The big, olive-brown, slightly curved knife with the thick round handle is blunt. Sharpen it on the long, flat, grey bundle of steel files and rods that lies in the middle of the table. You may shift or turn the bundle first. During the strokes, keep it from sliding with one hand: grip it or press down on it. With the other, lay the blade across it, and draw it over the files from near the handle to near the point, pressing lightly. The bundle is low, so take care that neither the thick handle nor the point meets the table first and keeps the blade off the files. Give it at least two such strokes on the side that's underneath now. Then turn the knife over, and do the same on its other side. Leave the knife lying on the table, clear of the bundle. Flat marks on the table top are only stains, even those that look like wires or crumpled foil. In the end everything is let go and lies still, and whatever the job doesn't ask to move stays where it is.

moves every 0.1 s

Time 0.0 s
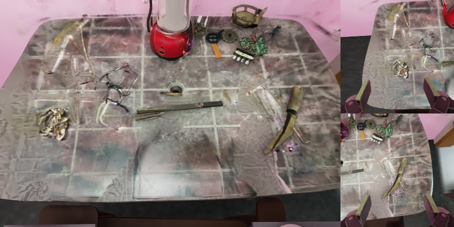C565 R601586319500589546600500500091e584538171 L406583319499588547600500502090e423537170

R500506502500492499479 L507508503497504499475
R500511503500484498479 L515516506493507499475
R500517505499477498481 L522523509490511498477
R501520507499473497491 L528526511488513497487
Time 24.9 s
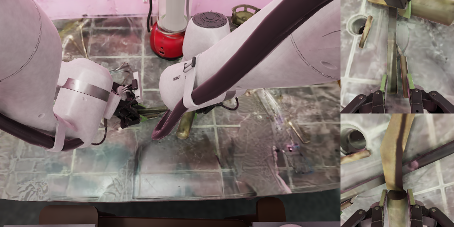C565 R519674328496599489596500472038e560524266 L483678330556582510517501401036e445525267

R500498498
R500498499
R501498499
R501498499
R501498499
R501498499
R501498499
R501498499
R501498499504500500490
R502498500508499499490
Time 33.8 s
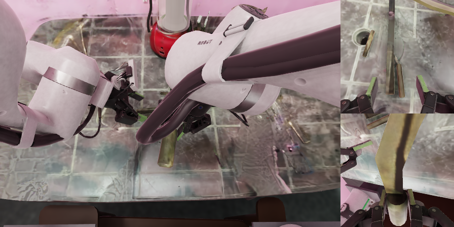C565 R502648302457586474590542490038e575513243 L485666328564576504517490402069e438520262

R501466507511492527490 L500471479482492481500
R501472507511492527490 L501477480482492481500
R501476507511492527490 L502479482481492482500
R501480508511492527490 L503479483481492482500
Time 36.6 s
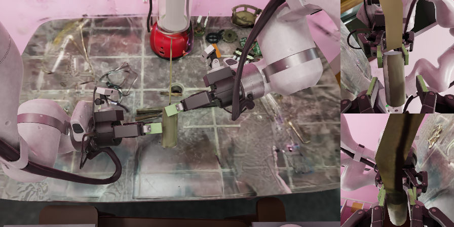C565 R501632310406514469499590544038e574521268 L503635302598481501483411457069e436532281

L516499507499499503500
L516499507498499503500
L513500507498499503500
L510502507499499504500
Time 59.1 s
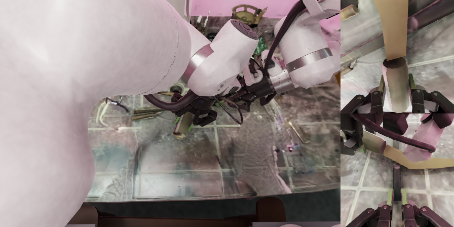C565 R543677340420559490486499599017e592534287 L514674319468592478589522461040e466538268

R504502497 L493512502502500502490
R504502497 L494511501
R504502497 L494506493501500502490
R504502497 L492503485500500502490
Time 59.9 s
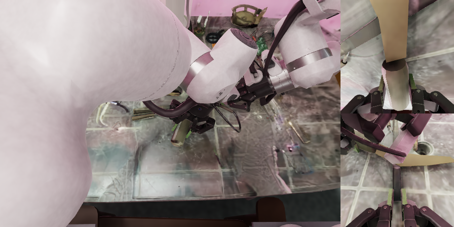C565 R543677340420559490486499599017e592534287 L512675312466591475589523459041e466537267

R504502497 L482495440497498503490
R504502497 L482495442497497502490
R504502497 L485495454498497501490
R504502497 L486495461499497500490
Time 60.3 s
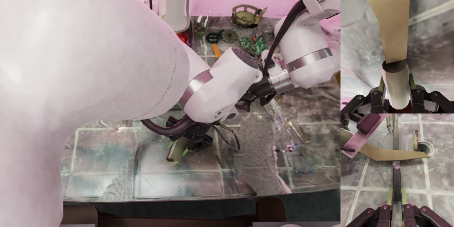C565 R543677340420559490486499599017e592534287 L509675299463588472588524458040e465534263

R504502497 L488496467500497500490
R504502497 L490497469500497500490
R504502497 L492498472501496499490
R504502497 L494498475501496499490
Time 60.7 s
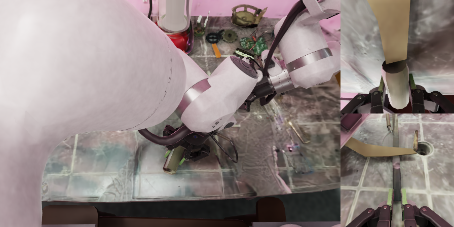C565 R543677340420559490486499599017e592534287 L507674292461587470587524458040e463532261

R504502497 L495499481502497498490
R504502497 L495493481502497498490
R504502497 L495488481502497498490
R504502497 L496488483502497498490
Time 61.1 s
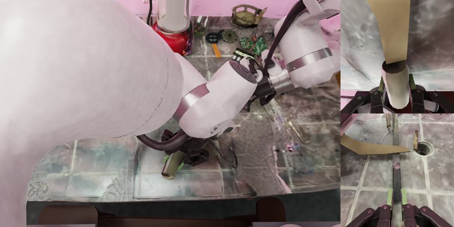C565 R543677340420559490486499599017e592534287 L506674289461587470588524458040e462530259

R504502497 L497490486502497498490
R504502497 L497493489502497498490
R504502497 L497495491502497499490
R504502497 L497497491502497499490
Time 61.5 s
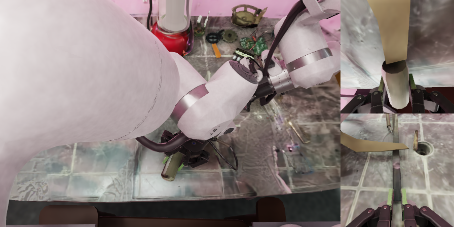C565 R543677340420559490486499599017e592534287 L505672288462587470588524458040e461529258

R504502497 L497497492502497499490
R504502497 L498498493502498498490
R504502497 L498498496
R504502497 L499498499
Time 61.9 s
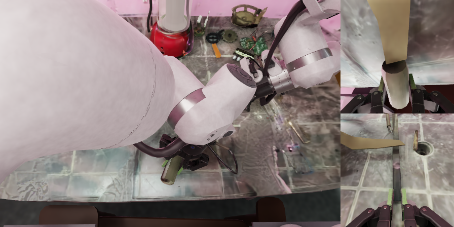C565 R543677340420559490486499599017e592534287 L505672285463588470589523460040e460527257

R504502497 L499499501
R504502497 L500500502
R504502497 L501502502
R504502497 L501502501
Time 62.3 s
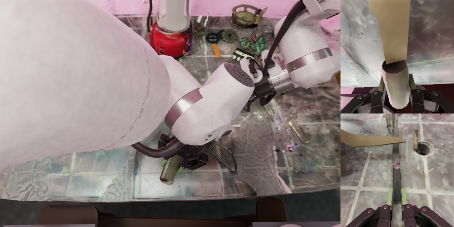C565 R543677340420559490486499599017e592534287 L505671286464589471589523461040e459527256

R504502497 L501502501
R504502497 L501502501
R504502497 L501502501
R504502497 L501502501
R504502497 L501502501
R504502497 L504501515499500501490
R504502497 L507500530
R504502497 L511499544498500502490
R504502497 L508499537497501503490
R504502497 L508500540496501503490
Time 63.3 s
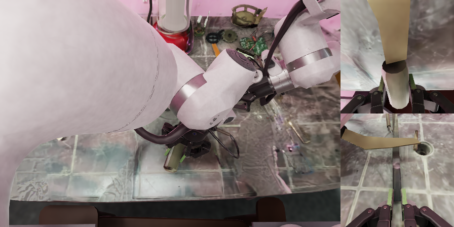C565 R543677340420559490486499599017e592534287 L507671294465589470590523463040e461529259

R504502497 L508502542496501504490
R504502497e508501500 L509502548496502504490
R504502497e509501500 L506501539497502504490
R504502497 L506504541497502504490
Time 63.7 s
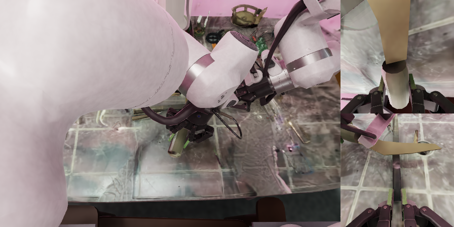C565 R543677340420560490487499599017e593534286 L510671305464588469590523463040e465535264

R504502498 L506506543497502504490
R503502498 L507508549497502504490
R502502498 L505507542497502504490
R502502498 L502512530497503504490
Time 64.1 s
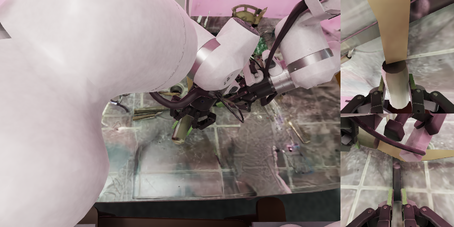C565 R543677340421560490487499599017e594534286 L513673315464587467590524463040e468541269

R502502498 L499516518497503504490
R502502498e509502500 L497513509498503504490
R502502498e510502500 L496509504498503503490
R502502499 L493502495497502503490
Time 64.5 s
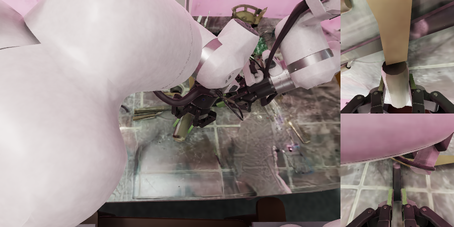C565 R543677340421560490487499599017e595534286 L514676317463587467590524463041e470545271

R501502499 L491498486496502504490
R501502499 L488496474495502504490
L486494463494501504490
L483493454493501504490
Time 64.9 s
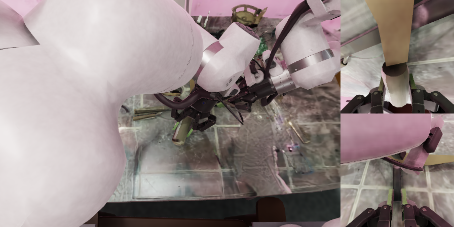C565 R543677340421560490487499599017e596534286 L513676313461585465589525461041e470544271

L481492447493500504490
L481492443494499504490
Re509503501 L481491443494498503490
Re510503501 L481492443495498503490
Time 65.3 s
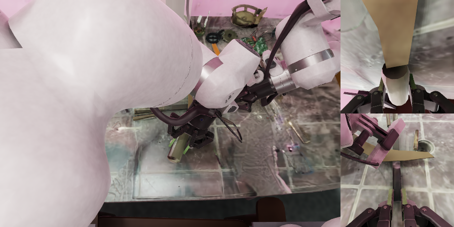C565 R543677340421560490487499599017e596534286 L509675299458582460588525460041e469540267

L481494444496498502490
L484489455
L487484465
R500501500 L481474482500498499490
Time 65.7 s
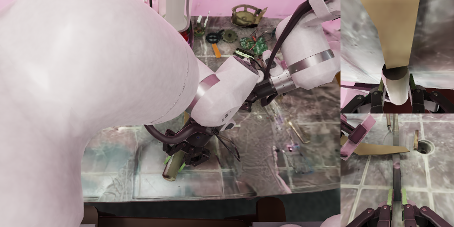C565 R543677340421560490487499599017e598534286 L506674287457580458588526459041e466535263

R500500500 L475465496500496497490
L473465502500496497490
R500498500500499501531e508500498 L464473508500495496490
R500496500500499501531e508499497 L456483510499495495490
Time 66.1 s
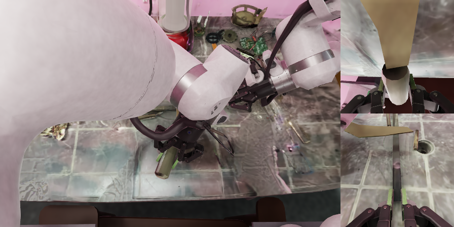C565 R544677340421560489486500599021e599534286 L500667289460581457590525463041e460529261

R500494500500499501531 L452492510498495494490
R498480502500500502522 L449497511498494493490
R497468504501500502513 L449499511498494493490
R496459505 L452498511499494493490
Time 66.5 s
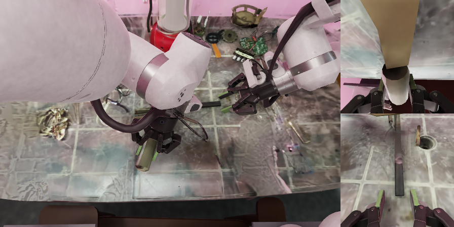C565 R546677339422561489486500599048e600534285 L486667294466582454593520469041e453526261

R500452504 L453497511499495493490
R503448502 L454497511499495493490
R505448500500500503500 L455497510499495493490
R509449499500500504500 L455497511499495493490
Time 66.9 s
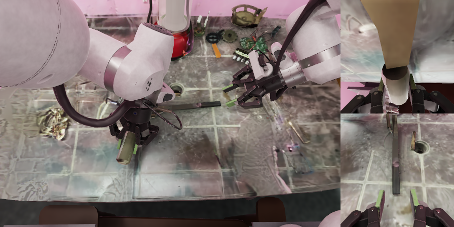C565 R549669341422562490487499599048e599530280 L472668298473583451595516474041e447524262

R511452498500499504500 L455498511499495492490
R513454498500499504500 L456498511499495492490
R515455499500499504500 L456498511499495492490
R515456500499499504500 L456498512499495493490
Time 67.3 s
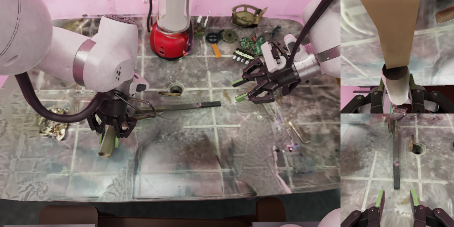C565 R555662341422562490487499599048e599526275 L458669303481584449597510480041e442522264

R514457500499499504500 L459498511499495493490
R508463500500499504500 L471497507500496494490e480495501
R501469501500499504500 L478502505500497495490
R496474501500499504500 L483506503500498495490
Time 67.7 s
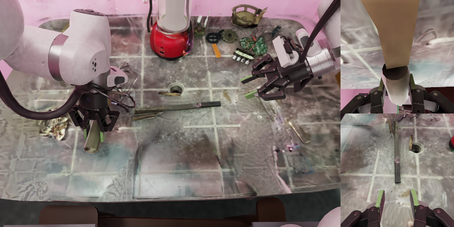C565 R559658342422562490487499599048e599524271 L448670307487584448599507485041e438522266

R493477500500499504500 L486509502500499496490
R492478500500499504500 L488510502500500496490
R492478500500499504500 L489511502499500497490
R493480500500499504500 L491510502
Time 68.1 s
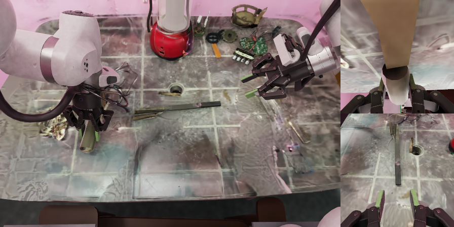C565 R559655341422561490486499599048e599523270 L445672308489585449599505487041e437523267

R494484501 L492510502
R496491501 L494508502499500498490
R497497502 L496508502
R497501502 L498509502
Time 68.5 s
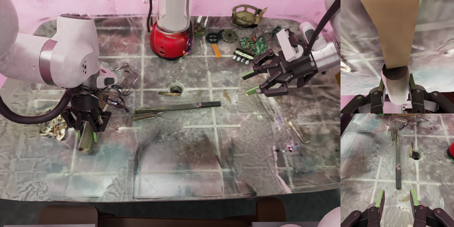C565 R558651341421560489486499599048e598522268 L443675308490585448599504487040e437524269

R497502502 L499509502
R498503502 L499507501
R499503501 L499505501
R500503501 L500503502
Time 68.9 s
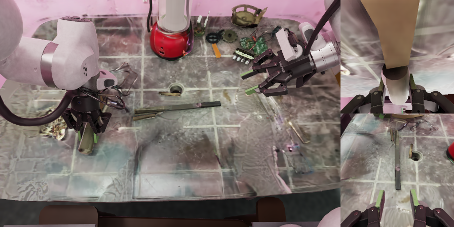C565 R557651341420559489486499599048e598522269 L443676308490585448599504487040e438525270

R500503501 L500502502
R500503501 L500501502
R500502501 L500501502
R500501501 L501501502
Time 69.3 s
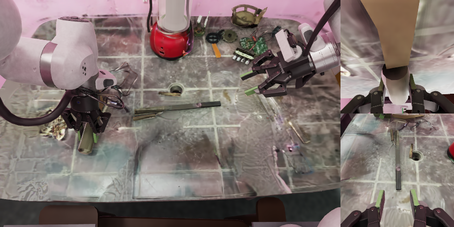C565 R557652341420559489486500599048e598522269 L443677308491585448599503487040e437525271

L501501502
hold
hold
hold
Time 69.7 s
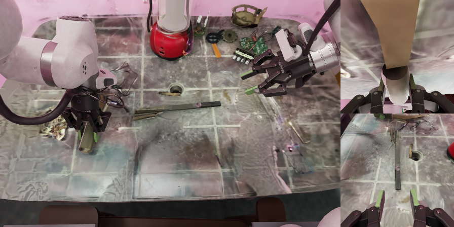C565 R557652341420559489486499599048e598522269 L443677308491585448599502487040e437525271

L500500499500500500536
L500500498499500500536
L500500498499500500536
L500500498499500500529
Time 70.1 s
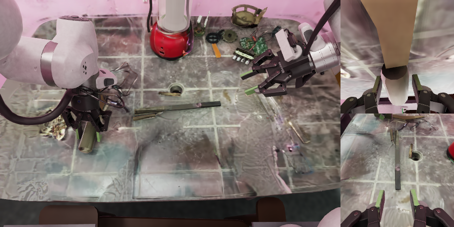C565 R557652341420559489486499599048e598522269 L443677308491585448599502487061e437525271

L499500498499500500520
L499500498500500500510
hold
hold
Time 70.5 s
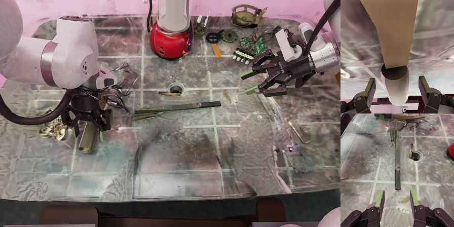C565 R557652341420559489486499599048e598522269 L443677308491585448599502487076e437525271

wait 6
L500492499
L500484500
L500467500
L499451501
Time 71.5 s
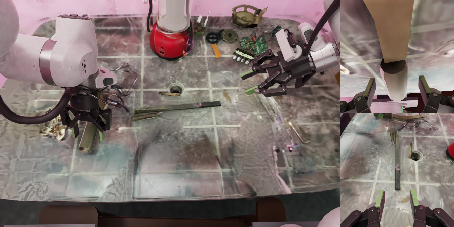C565 R557652342420559490486499599048e598522269 L444674308492584447599501487076e436523269

L498434502
L496423502
L495422502502500502500
L495425502502500503500
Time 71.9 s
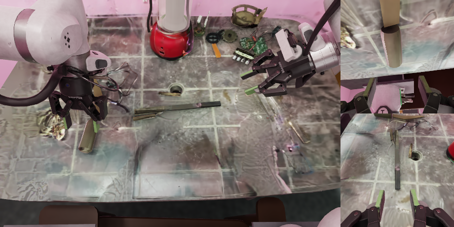C565 R557652342420559490486499599048e598522269 L444654308494584446599498487076e429517258

L495448502503500504500
L494470502503500504500
L494487502502500505500
L493497501501500505500
